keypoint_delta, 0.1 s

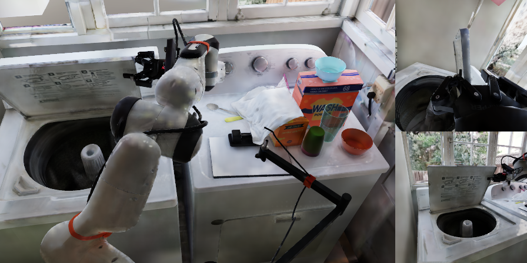R -249 690 989, -100 -4 0, 1 -36 93, 57. Camera 973, 0 71 70, 100 -1 0

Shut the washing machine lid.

R511506488508516479495487475
